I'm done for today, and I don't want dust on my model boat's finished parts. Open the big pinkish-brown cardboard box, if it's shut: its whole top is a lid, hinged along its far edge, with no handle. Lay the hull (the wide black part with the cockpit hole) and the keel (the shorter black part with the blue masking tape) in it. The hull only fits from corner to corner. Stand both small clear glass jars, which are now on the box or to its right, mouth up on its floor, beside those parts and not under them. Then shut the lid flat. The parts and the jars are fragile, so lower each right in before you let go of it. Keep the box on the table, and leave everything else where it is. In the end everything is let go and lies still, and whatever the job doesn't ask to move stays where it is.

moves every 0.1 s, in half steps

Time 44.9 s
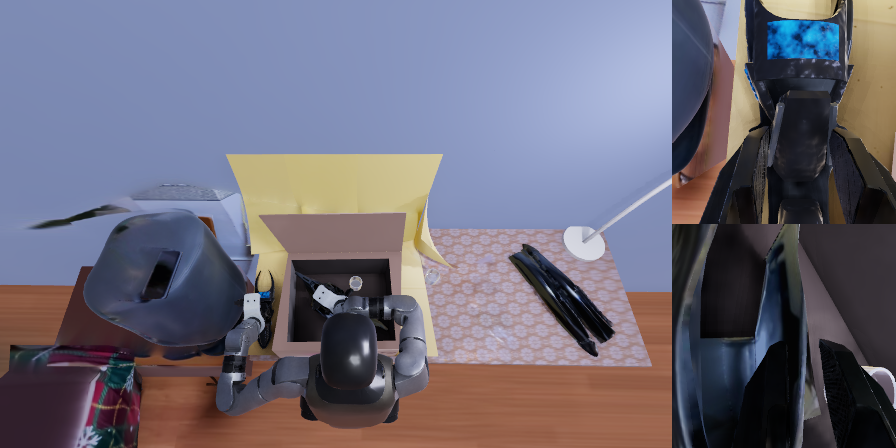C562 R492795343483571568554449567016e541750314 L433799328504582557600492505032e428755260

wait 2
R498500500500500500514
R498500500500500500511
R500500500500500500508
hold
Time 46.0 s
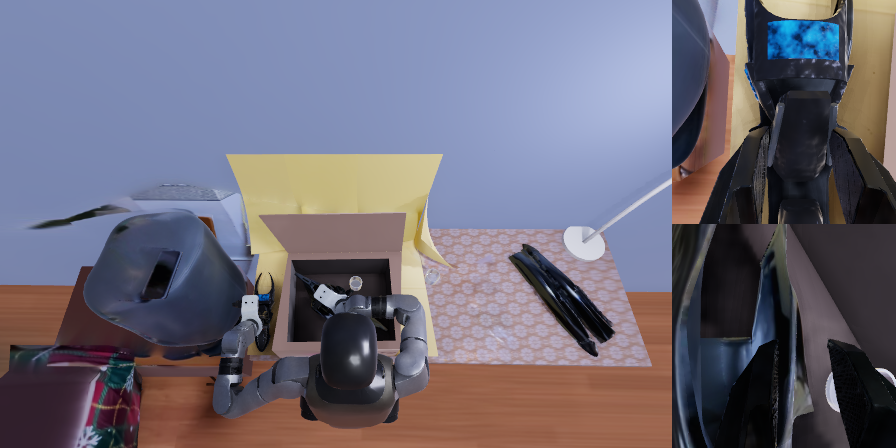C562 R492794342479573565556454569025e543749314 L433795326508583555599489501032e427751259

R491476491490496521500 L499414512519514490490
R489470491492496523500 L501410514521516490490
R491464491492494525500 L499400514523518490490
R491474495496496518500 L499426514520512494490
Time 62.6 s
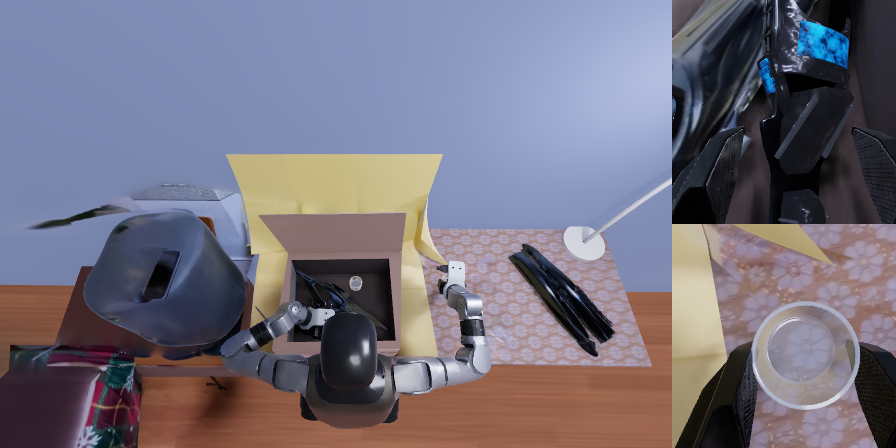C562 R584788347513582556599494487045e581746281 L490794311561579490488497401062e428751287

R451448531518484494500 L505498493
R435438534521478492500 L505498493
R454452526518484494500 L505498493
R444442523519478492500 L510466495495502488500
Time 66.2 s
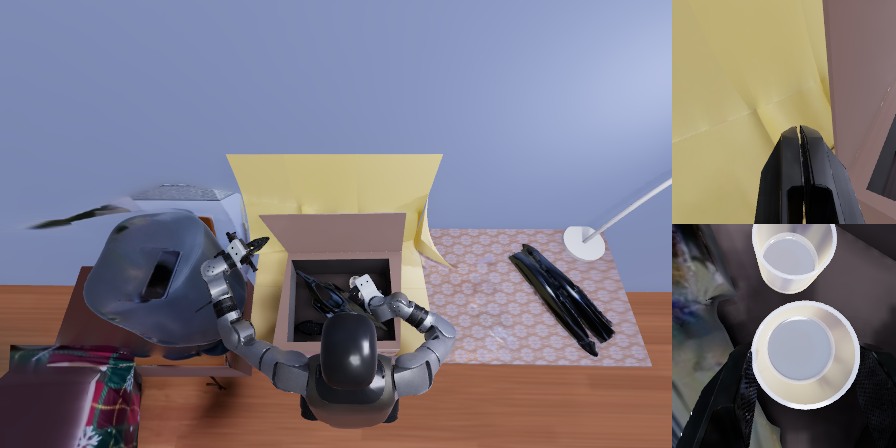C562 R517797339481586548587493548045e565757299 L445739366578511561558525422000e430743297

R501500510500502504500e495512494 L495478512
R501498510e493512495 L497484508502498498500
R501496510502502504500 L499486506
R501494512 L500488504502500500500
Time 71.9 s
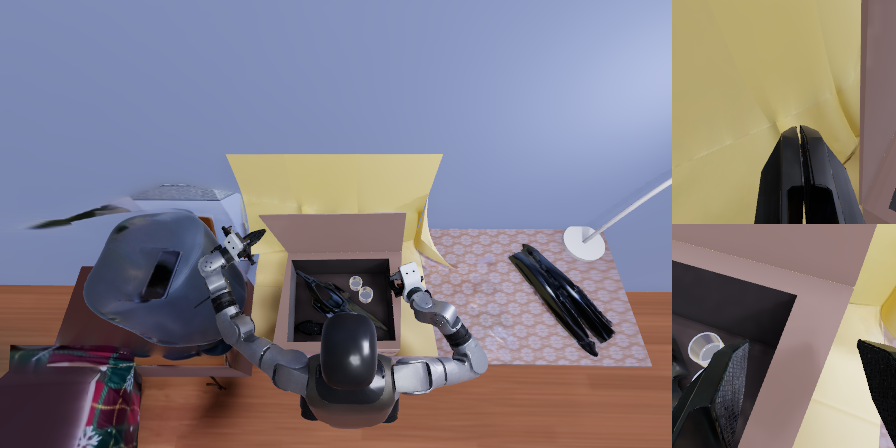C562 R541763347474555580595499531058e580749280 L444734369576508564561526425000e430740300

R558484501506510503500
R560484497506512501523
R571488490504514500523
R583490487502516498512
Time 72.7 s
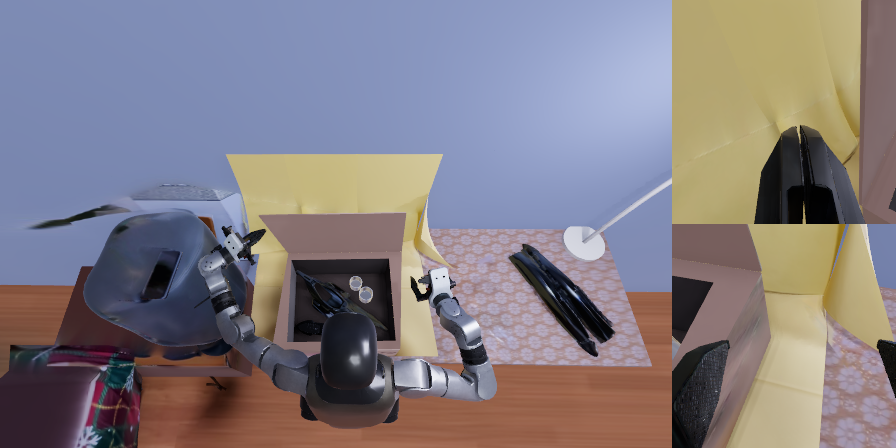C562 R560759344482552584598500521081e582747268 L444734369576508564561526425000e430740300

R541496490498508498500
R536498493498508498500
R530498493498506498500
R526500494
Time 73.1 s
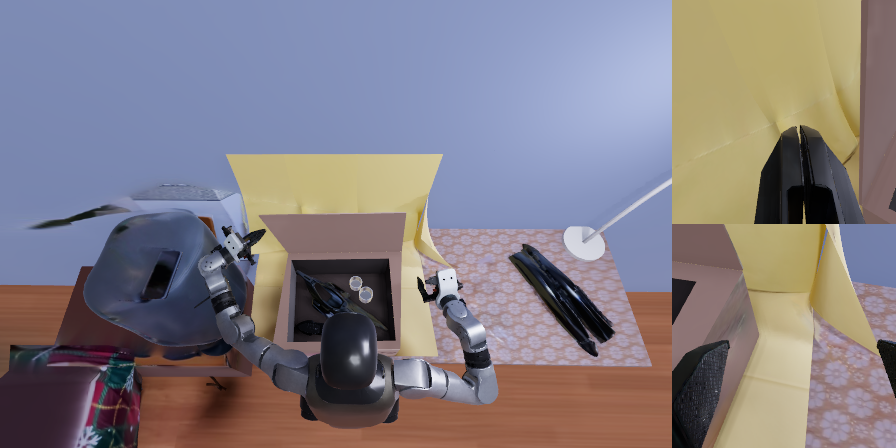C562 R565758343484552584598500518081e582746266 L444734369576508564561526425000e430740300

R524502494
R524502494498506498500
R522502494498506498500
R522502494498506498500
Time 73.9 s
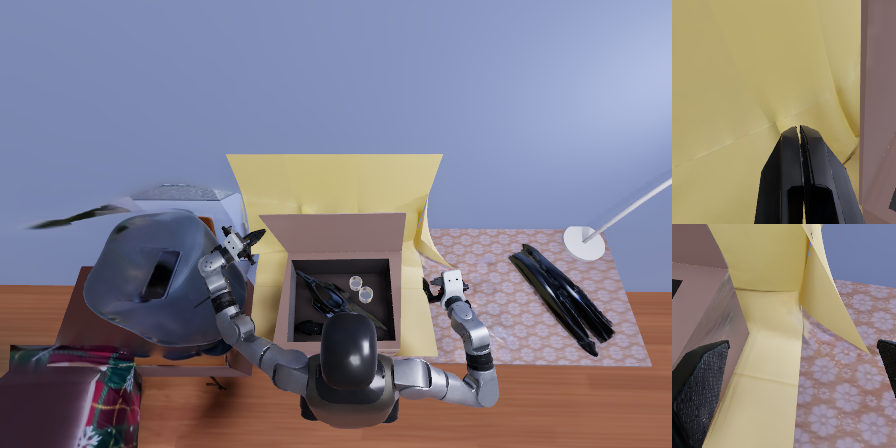C562 R568757342487552585599499516081e582746264 L444734369576508564561526425000e430740300

R508506497
R508506497
R508506497
R508506497
R508506497
R508506497
R508506497
R506506499
R504502500
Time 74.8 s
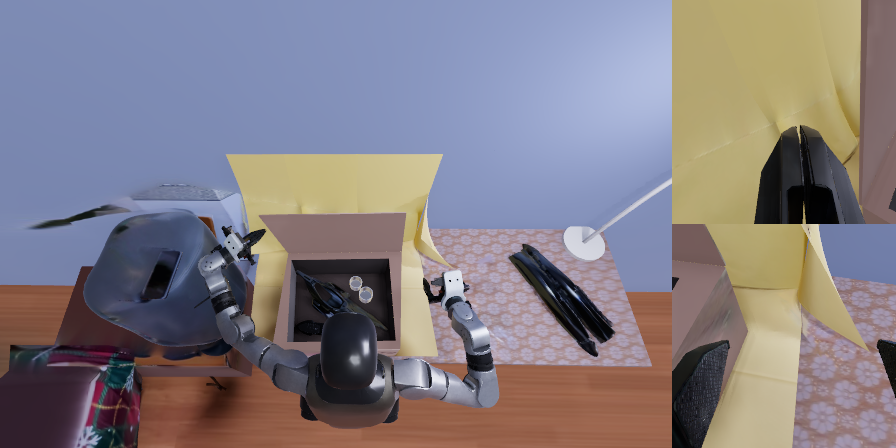C562 R569758341487552584599499515081e582746264 L444734369576508564561526425000e431740300

R504502500
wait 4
L527498512497506492500
L556496521497510486500
L552494521497510486500
L557490509497514484500
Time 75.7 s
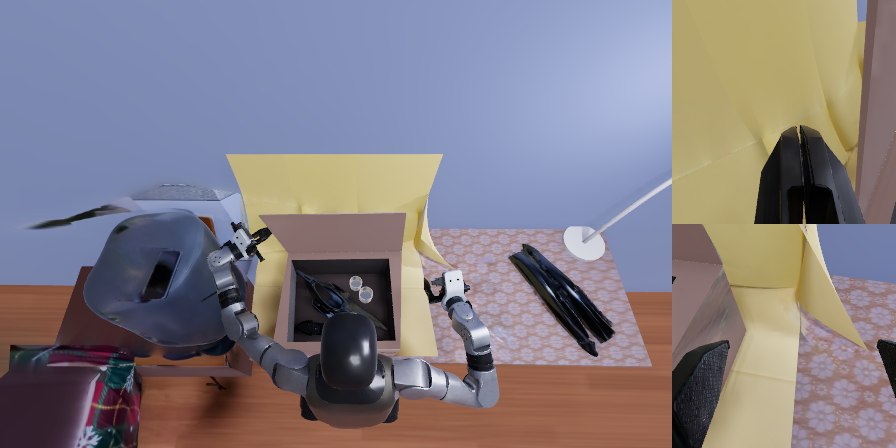C562 R569758341488553584599499515081e582746264 L452734371580504560558521421000e432741302

L566482502496518478500
L549480469500520476500
L521482440502516480500
L511478419507518483500
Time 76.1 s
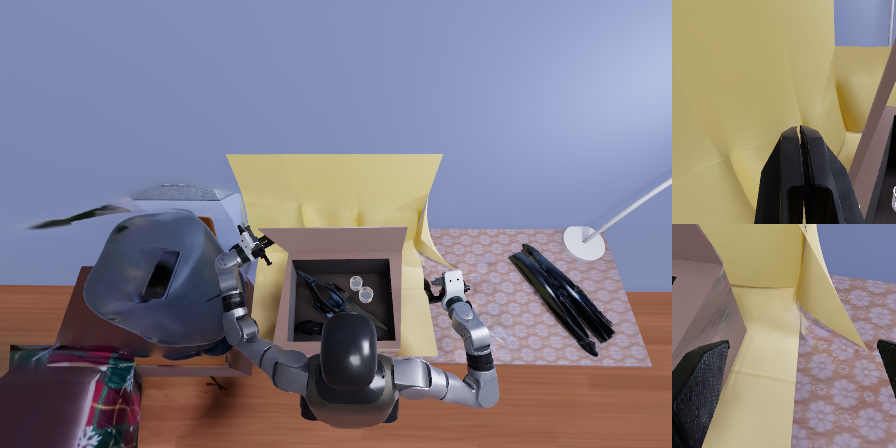C562 R569758341488553584599499515081e582746264 L457734366584496554554512417000e431745298

L509476417509514487500
L507478415511512491500
L507484417511512493500
L503486417512510497500
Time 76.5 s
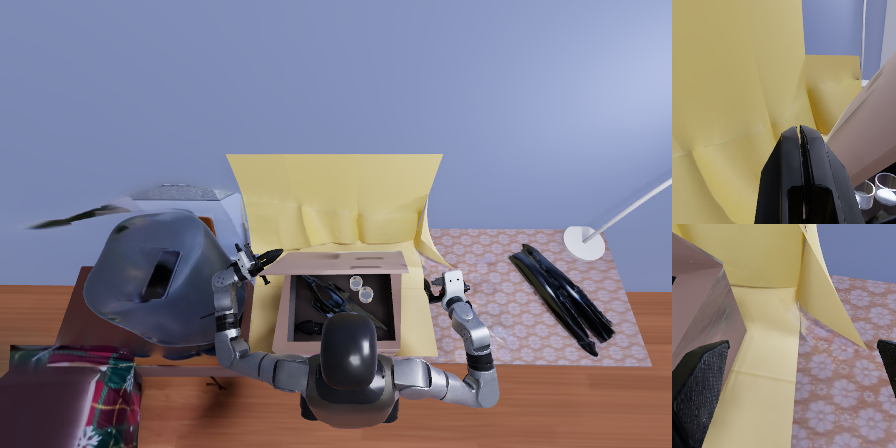C562 R569758341488553584599499515081e582746264 L457735351587492549549510414000e426748285

L499494418512508503500
L497500420511508507500
L495508424507506513500
L494520428502504518500
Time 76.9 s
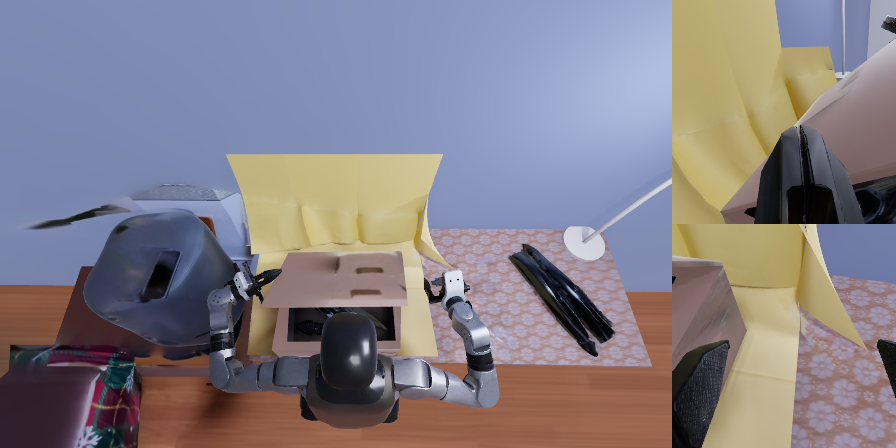C562 R569758341488553584599499515081e582746264 L457739337589496545545513412000e424749273

L494526432498502520500
L495536438494502527500
L493546442491502531500
L492536461494500525500
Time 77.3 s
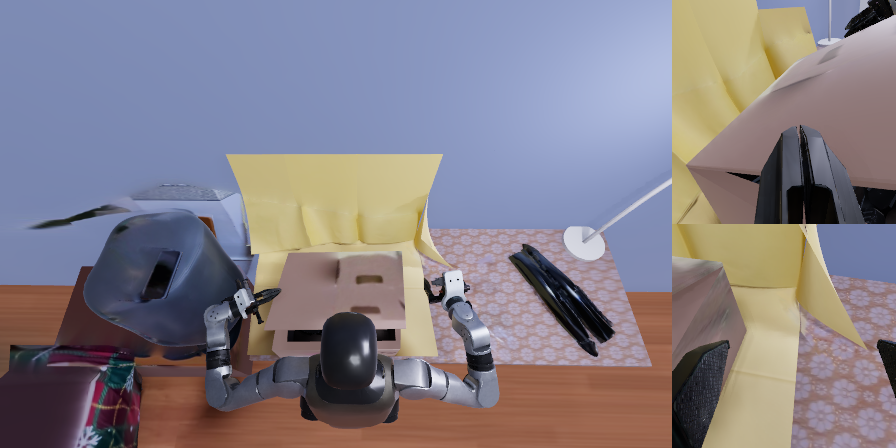C562 R569758341488553584599499515081e582746264 L456746326590512543541513410000e424746262

L497540466490500527500
L501552464485500531500
L503562466479496536500
L502560474479494534500
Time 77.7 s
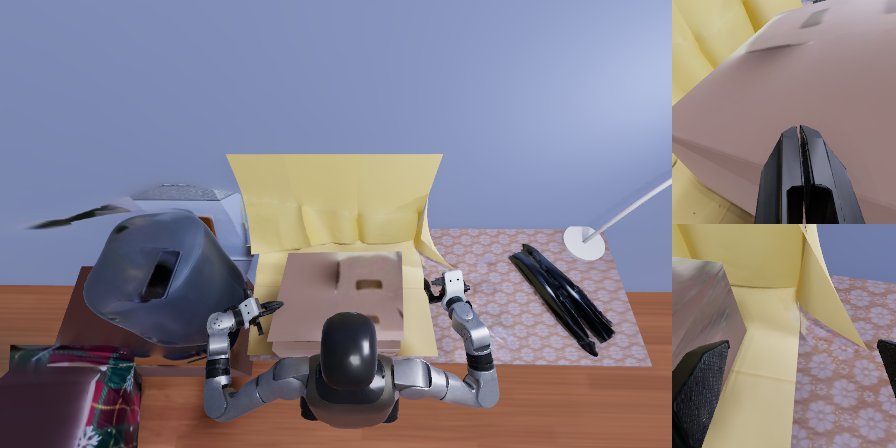C562 R569758341488553584599499515081e582746264 L457755320587531539537511408000e425744257

L499540488486492523500
L495536492488492521500
L493536495486490521500
L491540493484490522500
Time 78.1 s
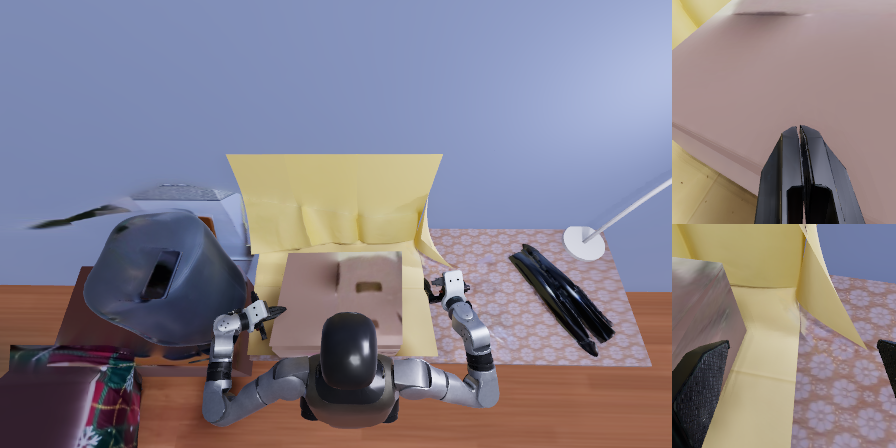C562 R569758341488553584599499515081e582746264 L458761318581545538539508408000e425742255

L492528497489492515500
L490524499491492515500
L490522499489492513500
L490524497489492515500
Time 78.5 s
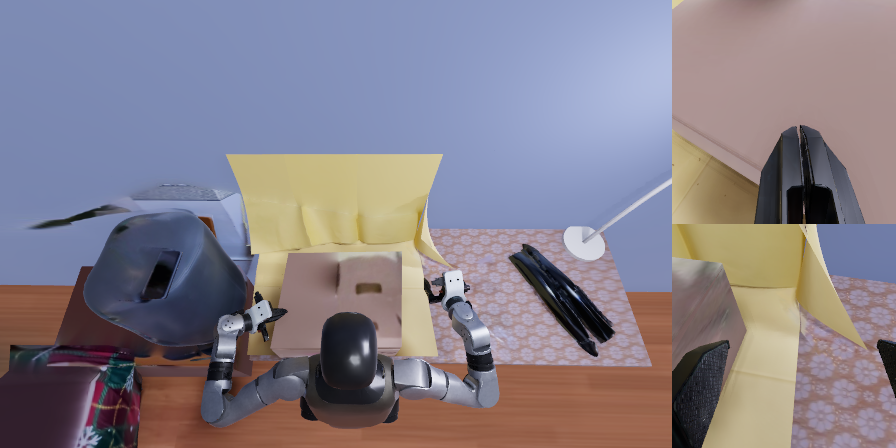C562 R569758341488553584599499515081e582746264 L458765317577552537540506409000e424740254

L490522499489492513500
L488522499491492513500
L488522499491492513500
L488516499493494511500
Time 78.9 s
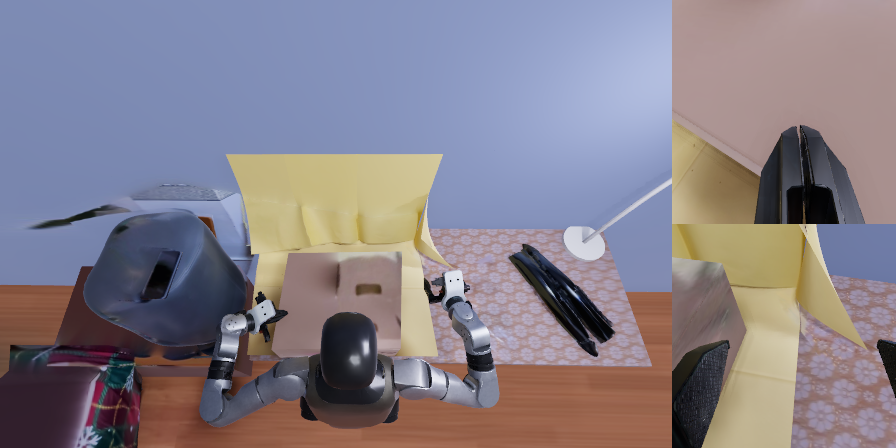C562 R569758341488553584599499515081e582746264 L458767317573558536541504409000e424738255

L490510499495494507500
L488506501498494504500
L488504501498494504500
L488504501
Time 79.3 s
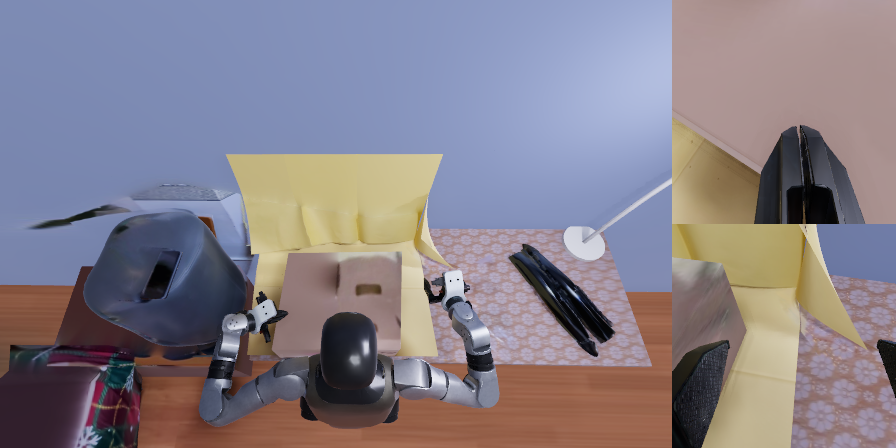C562 R569758341488553584599499515081e582746264 L458768317572560535542503409000e424738255

L488504501
L490504501
L490504501
L490504501
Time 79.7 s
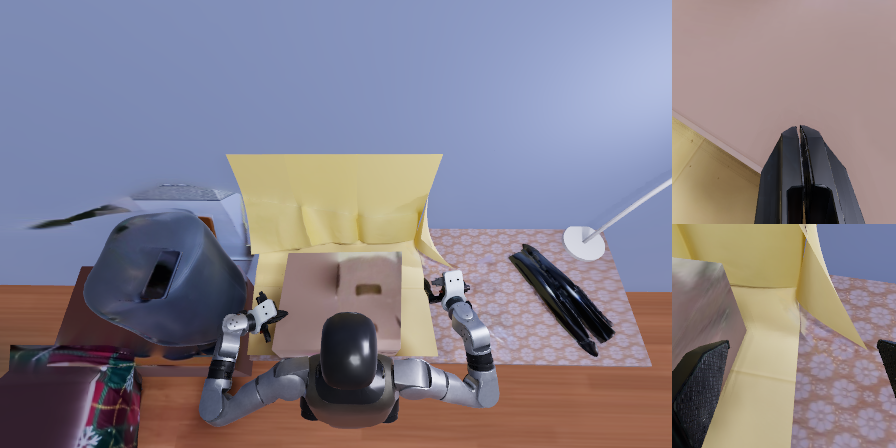C562 R569758341488553584599499515081e582746264 L458768317572560535542503409000e424738255

L488504501
L488504501
L490504501
L490504501
L490504501
L490504501
L492504501
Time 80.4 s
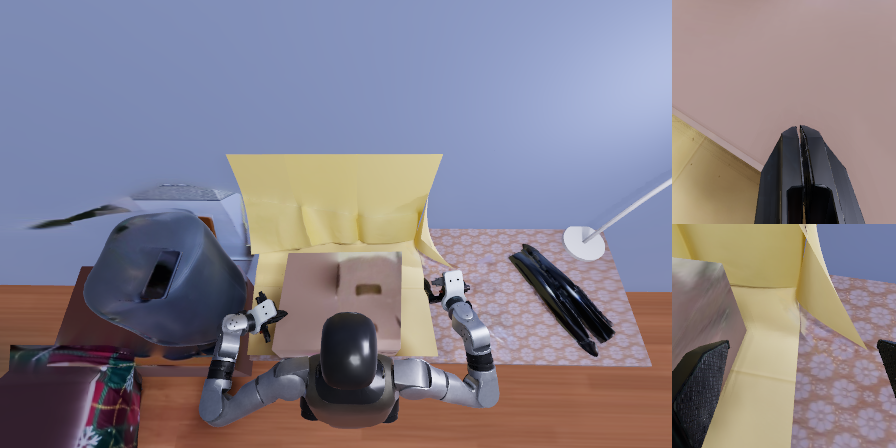C562 R569758341488553584599499515081e582746264 L458768317571560536542503409000e424738255

L494504501
L494504499
L494504501
L494504501
L496504500
L496504500
L496504500
L496504498
L496504498
L496504500
L474474506510488497510
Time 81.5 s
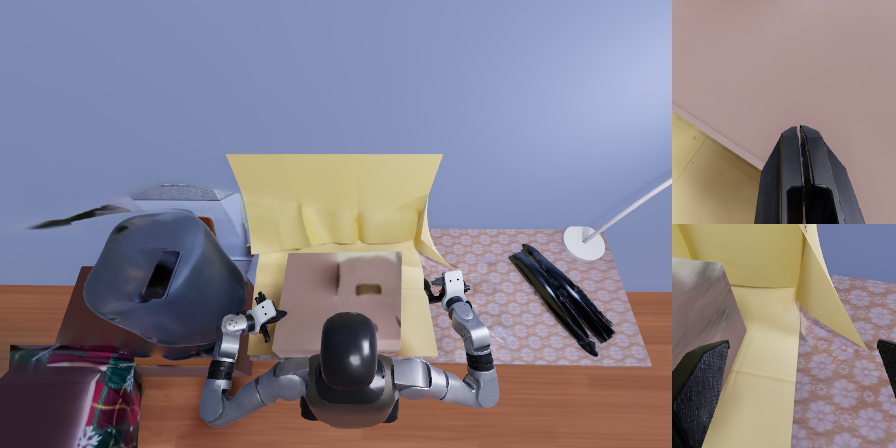C562 R569758341488553584599499515081e582746264 L457768317571560537544504410001e424738254

L455444512519478492510
L438438524523472492530
L433452532521472492524
L446472527514478495512
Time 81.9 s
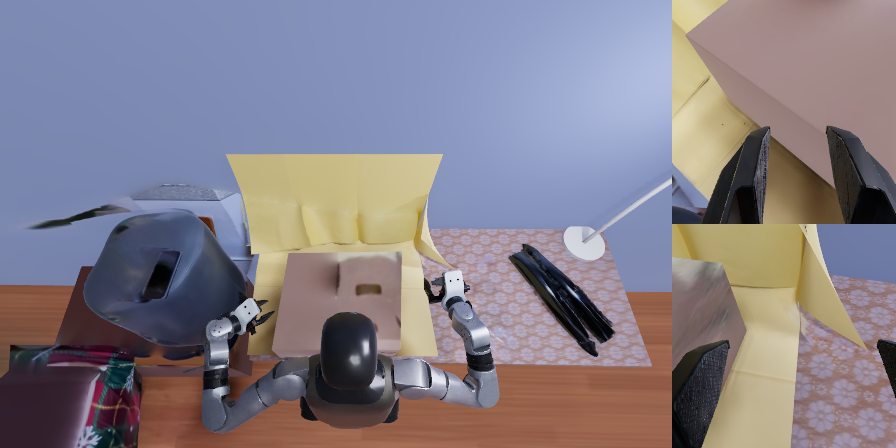C562 R569758341488553584599499515081e582746264 L446761321564554555559512420031e426740251

L444480529514480497526
L443484531514478499525
L439488534512478499513
L462496521506486499500
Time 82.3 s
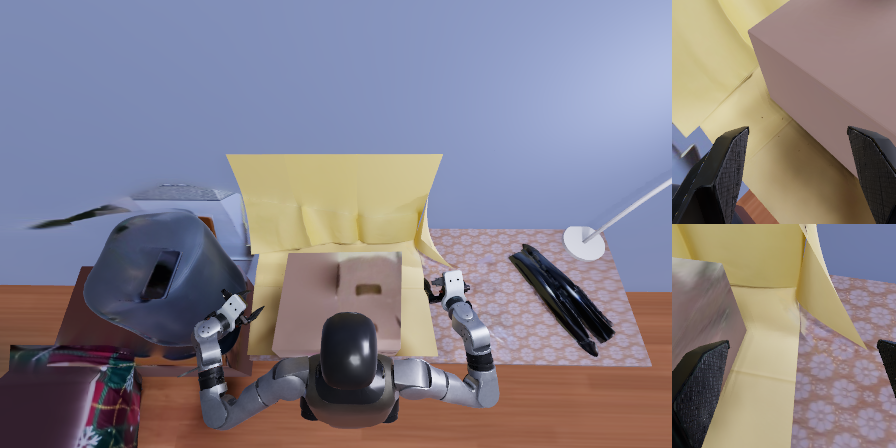C562 R569758341488553584599499515081e582746264 L436758326557549566569515429056e425742253

L468496519506490499525
L472496519506490501525
L470494521506490501513
L475496516504492502500
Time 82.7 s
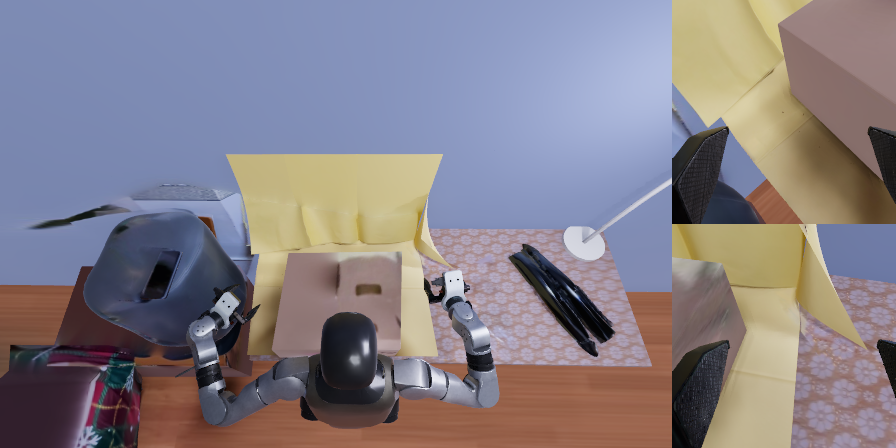C562 R569758341488553584599499515081e582746264 L431758329553547571573517434081e425742254

L479494514504494500500
L485494513504494500500
L487494511504496502500
L489494511504496502500
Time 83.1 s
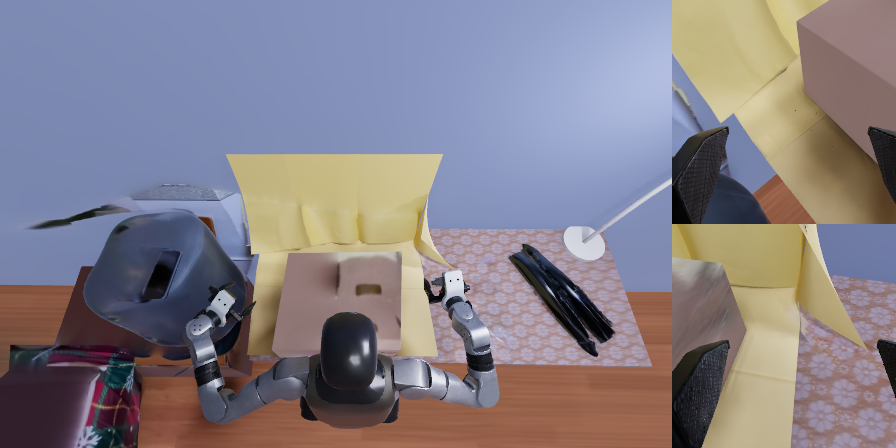C562 R569758341488553584599499515081e582746264 L428758331549546573576517438081e424742256

L487494511
L491494511504498502500
L495496507
L500496504
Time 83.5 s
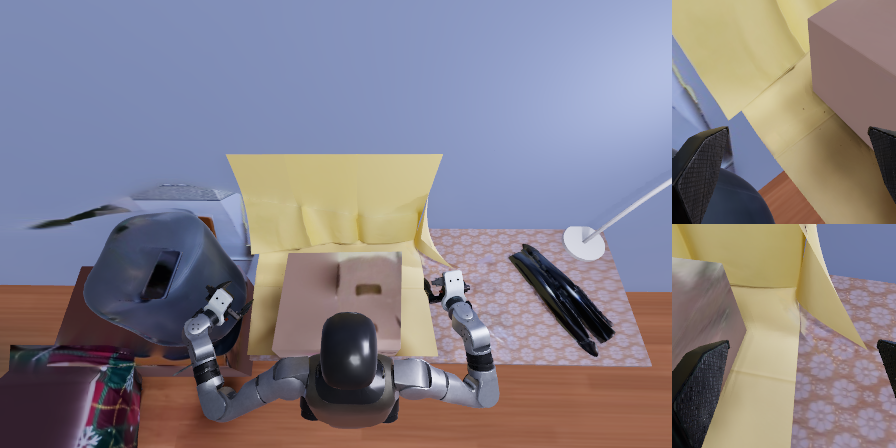C562 R569758341488553584599499515081e582746264 L426758332548546575577518439081e424742257

L502494504
L502494504
L504494502
L504494502
L504494502
L504492502
L504494502
L504494502
L502494502
L504494502
L502494502
L504492502
L504494502
L504494502
L502494502
L502494502
L502494502
L502494502
L504492502
L504494502
L502494502
L502494502
L502494502
L502494502
L502494502
L502494502
L502494502
L502496502
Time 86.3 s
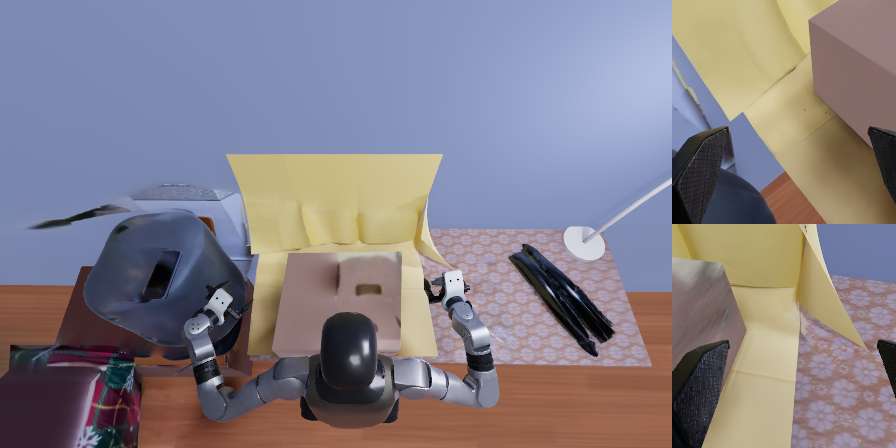C562 R569758341488553584599499515081e582746264 L426758332548546575577519439081e424742257

hold
hold
hold
hold
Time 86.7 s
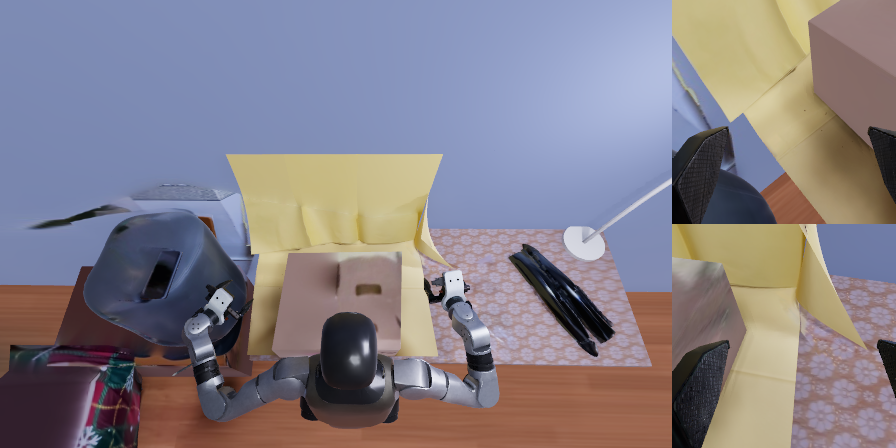C562 R569758341488553584599499515081e582746264 L426758332548546575577519439081e424742257

hold
hold
hold
hold
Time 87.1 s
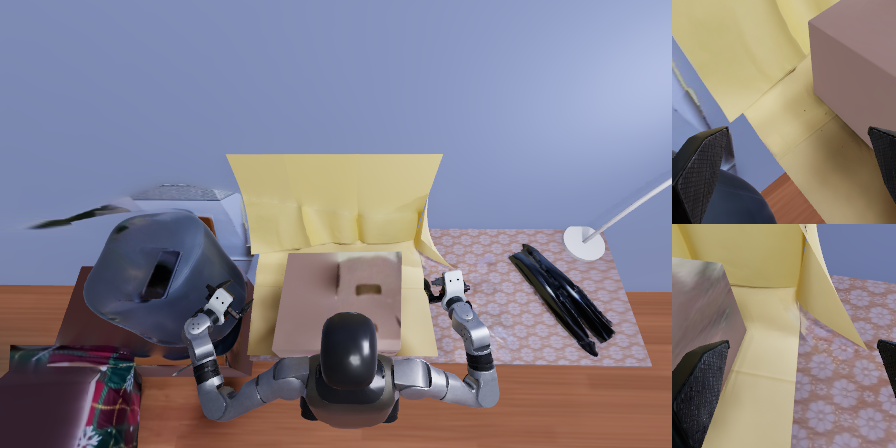C562 R569758341488553584599499515081e582746264 L426758332548546575577519439081e424742257

done
